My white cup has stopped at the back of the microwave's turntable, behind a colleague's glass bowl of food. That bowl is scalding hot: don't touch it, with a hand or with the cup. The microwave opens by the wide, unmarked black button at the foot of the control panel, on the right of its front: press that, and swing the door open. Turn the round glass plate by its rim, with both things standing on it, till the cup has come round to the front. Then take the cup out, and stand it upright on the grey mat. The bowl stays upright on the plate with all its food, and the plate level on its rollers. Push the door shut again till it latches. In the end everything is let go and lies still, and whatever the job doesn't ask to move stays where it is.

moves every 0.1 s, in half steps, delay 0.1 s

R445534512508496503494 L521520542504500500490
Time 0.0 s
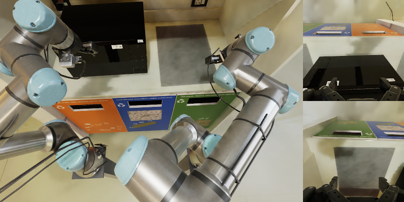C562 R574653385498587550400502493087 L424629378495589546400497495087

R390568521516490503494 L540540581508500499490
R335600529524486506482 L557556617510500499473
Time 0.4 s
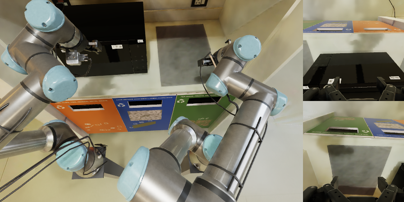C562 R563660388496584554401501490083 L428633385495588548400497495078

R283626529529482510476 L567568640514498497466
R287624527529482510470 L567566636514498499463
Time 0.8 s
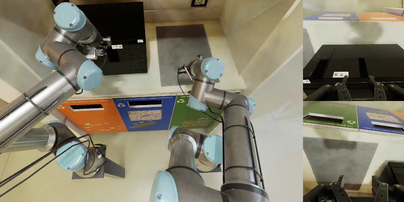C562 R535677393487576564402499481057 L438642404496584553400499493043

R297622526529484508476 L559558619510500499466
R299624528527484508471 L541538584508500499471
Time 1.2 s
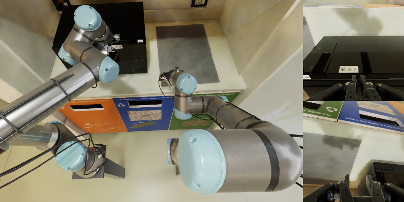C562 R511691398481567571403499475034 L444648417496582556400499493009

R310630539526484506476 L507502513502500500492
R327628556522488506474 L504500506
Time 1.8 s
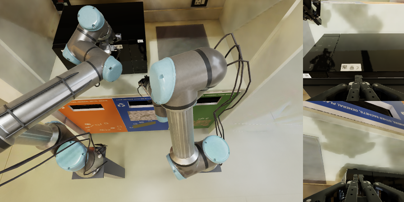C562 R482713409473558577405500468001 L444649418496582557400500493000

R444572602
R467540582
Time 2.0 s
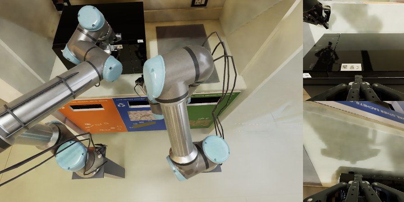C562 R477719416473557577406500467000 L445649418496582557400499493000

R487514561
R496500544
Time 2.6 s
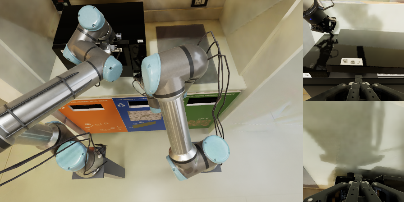C562 R475721424473558577406500467000 L445649418496582557400499493000

R524476446
R522478452
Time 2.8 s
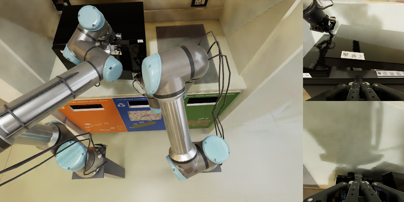C562 R476720421473558577406500467000 L445649418496582557400499493000

R517482461
R512488477
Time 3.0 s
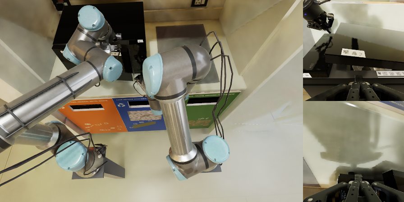C562 R478718418473558577406500467000 L445649418496582557400499493000

R507494487
R504496494
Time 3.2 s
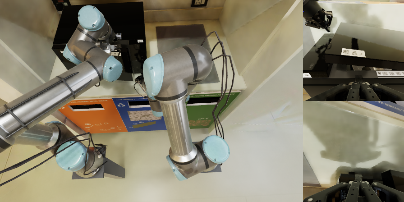C562 R478718417473558577406500467000 L445649418496582557400499493000

R502496498
hold
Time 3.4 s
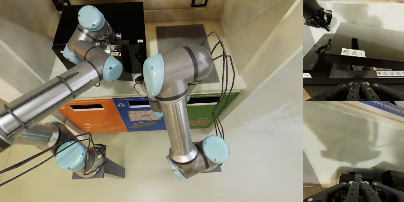C562 R478718416473558577406500467000 L445649418496582557400499493000

hold
hold
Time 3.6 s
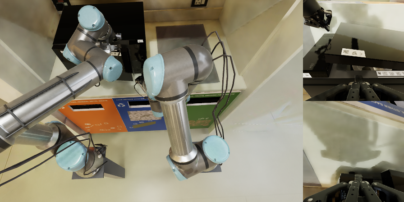C562 R479718416473558577406500467000 L445649418496582557400499493000

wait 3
R502490496496516520500 L539516515
R507480493495530540500 L580532529
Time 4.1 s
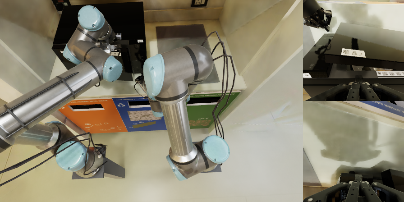C562 R479717416473557577405500468000 L445649418496582557400499493000

R509470487491544557514 L594554534
R512464481490552569500 L596568532
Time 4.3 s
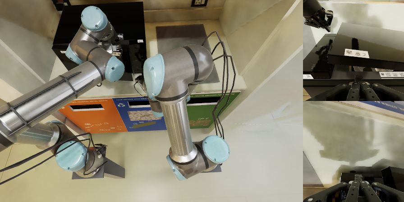C562 R479716416474556579404490475000 L450651420496582557400499493000

R512460481490554573505 L558570501
R514460481490554575506 L523564470
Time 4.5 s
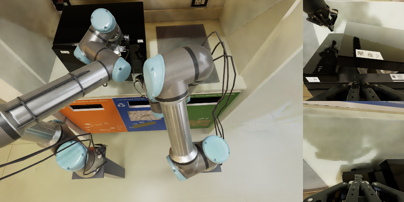C562 R480714415475554580404476486007 L455655422496582557400500493000

R514460481490552573500 L496542421494500500500
R514462481490552573494 L481518384486500499500
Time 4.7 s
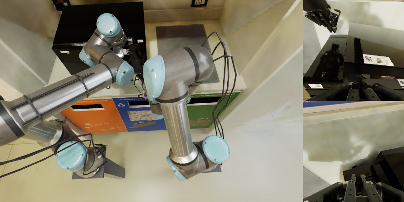C562 R481711414476552582408461498010 L456659419496582557400499493000

R512462481490550571500 L462502344466500497500
R512462481490550571505 L449496315446498496500
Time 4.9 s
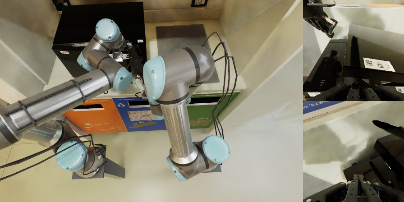C562 R482709413477550584415447508005 L455660412496584554400500493000

R512462481490550569507 L428498298440498495500
R512462481490552569506 L413500286440498495500
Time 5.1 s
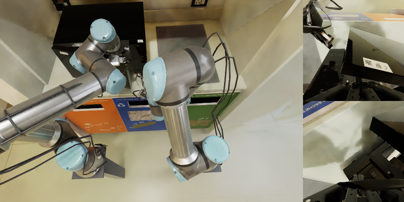C562 R483707412479548585426436518008 L452660400497590544400500494000

R512464481490552569507 L396498291444498496500
R512464481490552569506 L384498298446500496500
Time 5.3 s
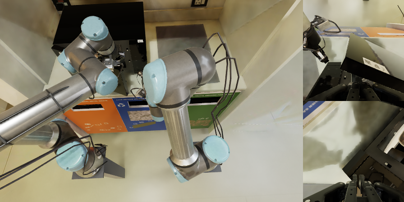C562 R483705412481547586435428524010 L448660391497594535400500493000

R501466482493550568506 L369500311450500496500
R493466483493548566505 L358500320452500496500
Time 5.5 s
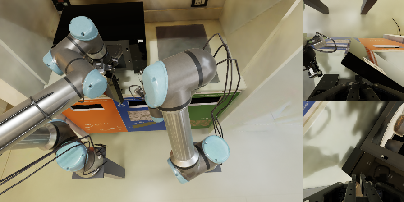C562 R484702410484546587453419534014 L439660376498598522400500493000

R455468488494540556505 L345502337466500497500
R418468491496534548500 L333504350476500498500
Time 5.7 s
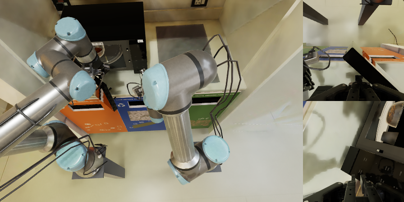C562 R484701410486546588464415538015 L432660368499599514400500493000

R380472496497522534500 L322504367490500499500
R352476500500514522500 L313504381
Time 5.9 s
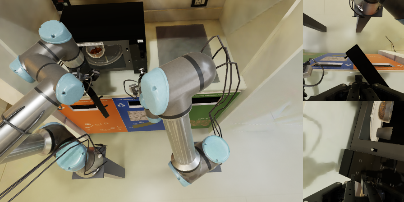C562 R478698409488545589479412542018 L420660357499600508400500493000

R339480501501510516500 L306502398
R333484503501508512500 L298500412
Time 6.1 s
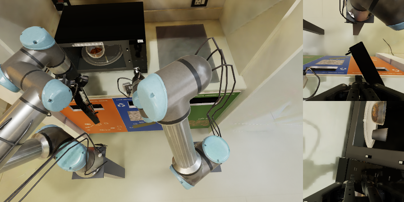C562 R472697409489544589483411542018 L411660352500600508400500493000

R335484503501508510500 L301500430
R337486503501508510500 L306500446
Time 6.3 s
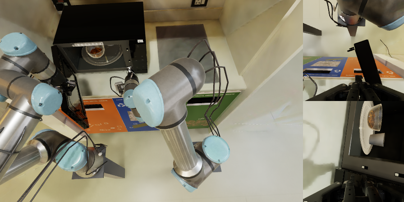C562 R459696410489544589486410542018 L396660345500600508400500493000

R339486503501508512500 L328500464
R341486503501508512500 L351500482
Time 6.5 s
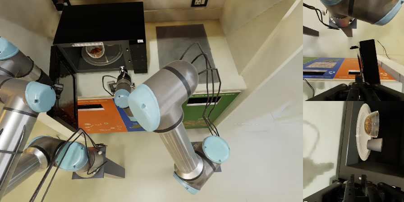C562 R450695410490543590489410542018 L384660342499600508400500493000

R353486504501508512500 L372498492
R365488503501506510500 L386498499
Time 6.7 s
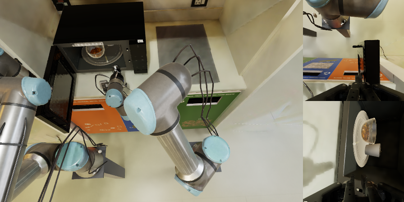C562 R443694411490543590491410542018 L378660341499600508400500493000

R407492503500504506500 L419498504
R446498502 L447498506
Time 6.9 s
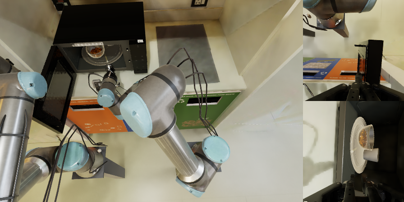C562 R433693411491542590495409542018 L369660341500600508400500493000

R474502500 L471498506
R490504499 L488498505
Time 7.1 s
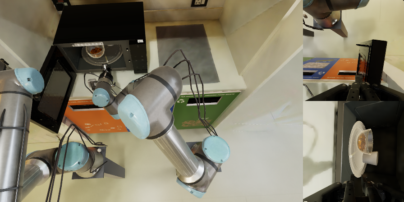C562 R430692411491542590495409542018 L366660341500600508400500493000

R496504500 L494498504
R496504498 L498498504
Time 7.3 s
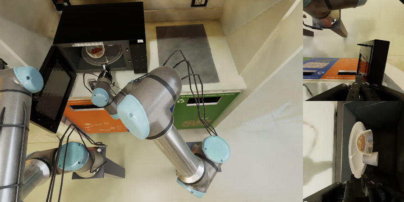C562 R430692411491542590496409542018 L366660341500600508400500493000

R498504498
R498504498
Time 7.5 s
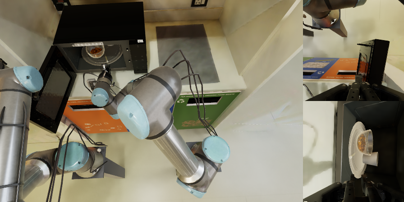C562 R430692411491543590495409542018 L366660342500600508400500493000

hold
hold
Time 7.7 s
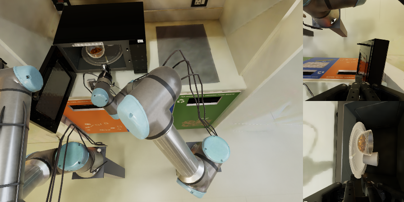C562 R429693411491543590495410542018 L366660342499600508400500493000

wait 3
R511530541506466500500
R524560580510434503500
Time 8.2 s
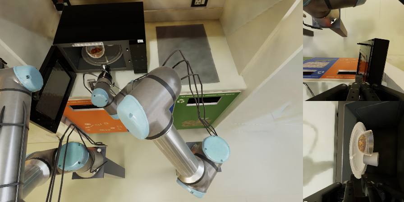C562 R429693411490543590495410542018 L366660342499600508400500493000

R533582611514410503500
R538592623518396503500
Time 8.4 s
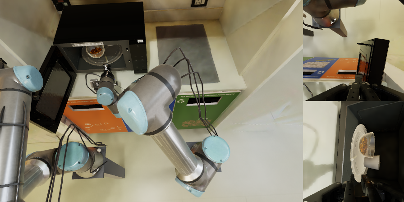C562 R430698417476542588490409541018 L366660342499600508400500493000

R520584624516414503500
R500576622510436503500
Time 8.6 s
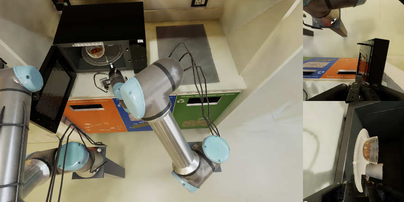C562 R432704426457539582482408535018 L366660342499600508400500493000

R478550601504468500500
R459528583500492500500
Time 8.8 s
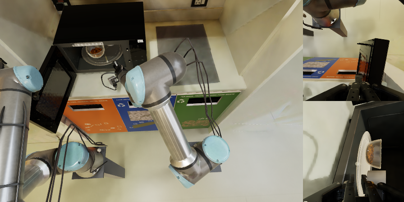C562 R432709432447537576479407530018 L366660342499600508400500493000

R463512555
R473502532
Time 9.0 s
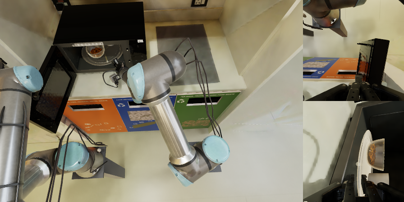C562 R429710437447537576478407530018 L366660342499600508400500493000

R485498515
R493498507
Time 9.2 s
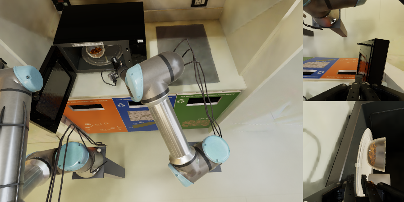C562 R428710439448538576479407531018 L366660342500600508400500493000

R498498504
hold
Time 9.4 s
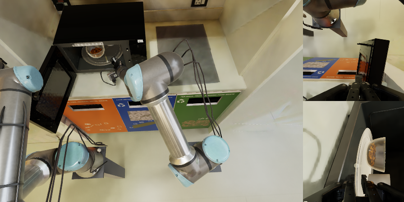C562 R427710439448538577479407531018 L366660342500600508400500493000

hold
hold
R498504500500500500481
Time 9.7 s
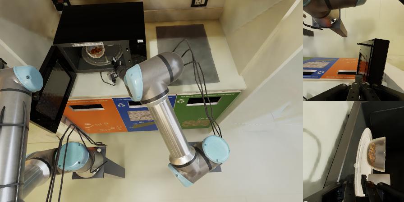C562 R427710439448538577479407531018 L366660342500600508400500493000

R498506500500502500481
R492506495500506500481
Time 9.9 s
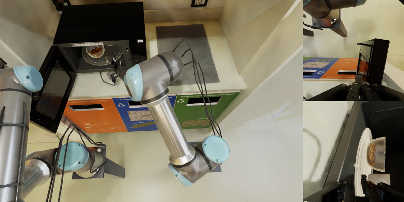C562 R427710439448538577479407531018 L366660342500600508400500493000

R487504493500512500490
R473500484500524500489
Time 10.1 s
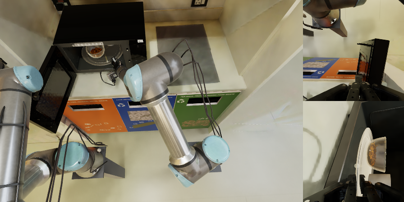C562 R427710439449538577479407532008 L366660342500600508400500493000

R464498477502536500494
R452496470502546500494
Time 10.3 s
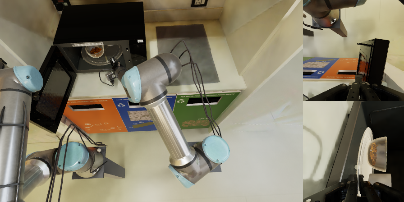C562 R426711438452538579480408532006 L366660342500600508400500493000

R444494467502552500494
R440494469502554502494
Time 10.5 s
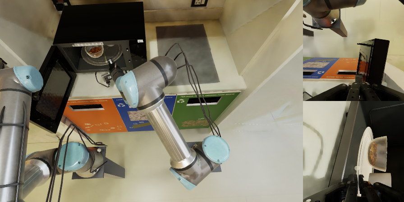C562 R422711436462538584484407534006 L366660342500600508400500493000

R438494471502552502494
R438494477502552500494
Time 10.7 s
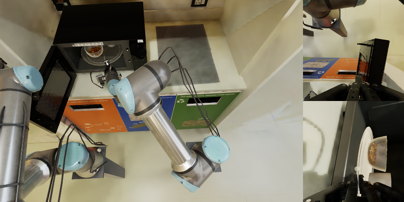C562 R419711435472538588488407536006 L366660342500600508400500493000

R437494481502550500494
R437494485502550500494
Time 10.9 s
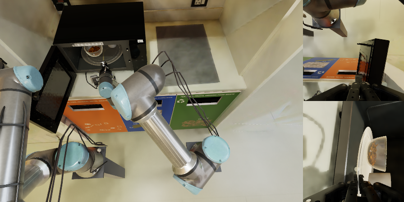C562 R415710434482537591492407537006 L366660342500600508400500493000

R437494489502550500494
R436494493502550500494
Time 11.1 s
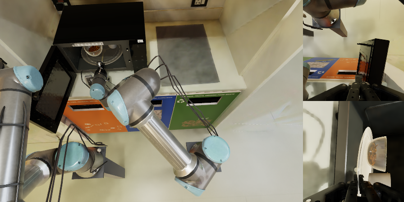C562 R412710433489537592495407537006 L366660342500600508400500493000

R436496497502550500494
R440496501502548500494
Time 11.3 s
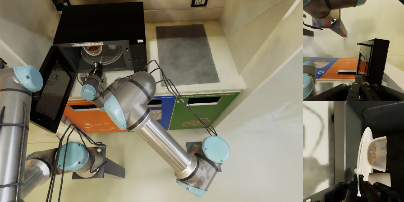C562 R407710433501537593500407537006 L366660342500600508400500493000

R444496503502546500494
R455498506502536500494
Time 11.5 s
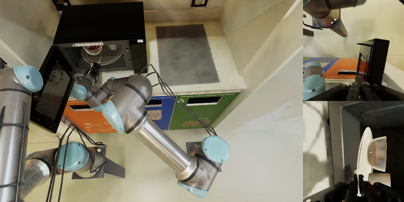C562 R405710433509537592503407537006 L366660342500600508400500493000

R467500507500528500494
R482500505500514500514
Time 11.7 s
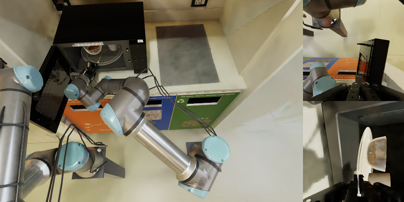C562 R401710433518537591507407536006 L366660342500600508400500493000

R494502504498506500513
R502500502498498500513
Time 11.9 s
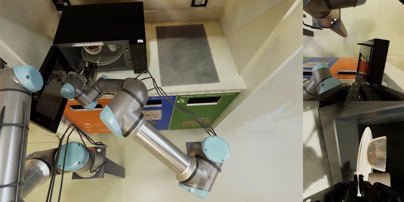C562 R400710434520537591508407536006 L366660342500600508400500493000

R508498499498494500513
R524498498500480500511
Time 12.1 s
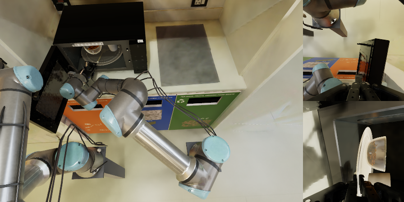C562 R400711434520537591507407537019 L366660342500600508400500493000

R542494499500468502500
R575486494504440500500
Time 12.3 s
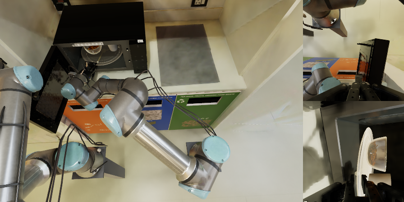C562 R401711433517538591506407537019 L366660342500600508400500493000

R601478488508418499500
R617474491508404497500
